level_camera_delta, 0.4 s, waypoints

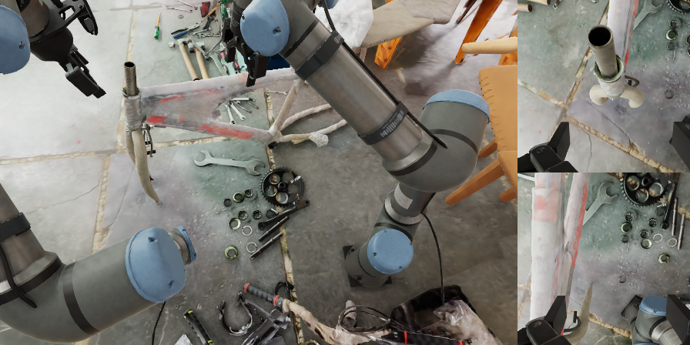R -46 526 557, -19 98 -8, 55 4 -83, 87. L -362 475 483, 7 97 23, 55 15 -82, 88. Camera 1078, 0 88 47, 100 0 0

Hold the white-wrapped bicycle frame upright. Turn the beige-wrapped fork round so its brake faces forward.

R451491524492512505501 L528485499496516505500
